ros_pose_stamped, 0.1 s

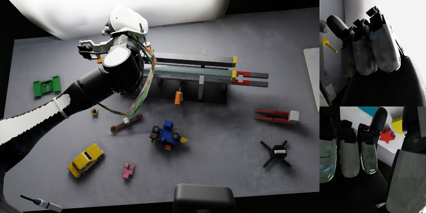R 392 -493 139, -17 30 -94, -88 38 29, 30, tips 48 101 69, 50 47 74, 23 76 8, 36 74 -7, 49 74 -22. L 481 221 208, 0 3 -100, 100 -6 0, 22, tips 27 -103 63, 26 -55 65, 13 -81 2, 28 -79 -10, 44 -78 -23. Camera 142 22 852, 28 12 -95, 7 -99 -11
right_pose: {position: {x: 0.3919, y: -0.4928, z: 0.1389}, orientation: {x: -0.526, y: 0.832, z: 0.176, w: 0.006}}
right_gripper: {position: 0.0297}
right_thumb: {thumb_x: 0.0481, thumb_y: 0.1007, thumb_z: 0.0691}
right_index: {index_x: 0.0502, index_y: 0.0466, index_z: 0.0740}
right_middle: {middle_x: 0.0232, middle_y: 0.0757, middle_z: 0.0083}
right_ring: {ring_x: 0.0357, ring_y: 0.0744, ring_z: -0.0072}
right_little: {little_x: 0.0489, little_y: 0.0745, little_z: -0.0222}
left_pose: {position: {x: 0.4812, y: 0.2210, z: 0.2083}, orientation: {x: -0.729, y: -0.685, z: -0.010, w: 0.012}}
left_gripper: {position: 0.0223}
left_thumb: {thumb_x: 0.0268, thumb_y: -0.1035, thumb_z: 0.0633}
left_index: {index_x: 0.0261, index_y: -0.0552, index_z: 0.0655}
left_middle: {middle_x: 0.0128, middle_y: -0.0807, middle_z: 0.0025}
left_ring: {ring_x: 0.0283, ring_y: -0.0793, ring_z: -0.0102}
left_little: {little_x: 0.0441, little_y: -0.0780, little_z: -0.0230}

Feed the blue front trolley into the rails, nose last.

right_pose: {position: {x: 0.3918, y: -0.4926, z: 0.1388}, orientation: {x: -0.526, y: 0.832, z: 0.176, w: 0.006}}
right_gripper: {position: 0.0351}
right_thumb: {thumb_x: 0.0481, thumb_y: 0.0998, thumb_z: 0.0689}
right_index: {index_x: 0.0502, index_y: 0.0471, index_z: 0.0739}
left_pose: {position: {x: 0.4810, y: 0.2207, z: 0.2142}, orientation: {x: -0.730, y: -0.683, z: -0.010, w: 0.013}}
left_gripper: {position: 0.0284}
left_thumb: {thumb_x: 0.0268, thumb_y: -0.1031, thumb_z: 0.0632}
left_index: {index_x: 0.0261, index_y: -0.0553, index_z: 0.0654}
left_ring: {ring_x: 0.0284, ring_y: -0.0793, ring_z: -0.0102}
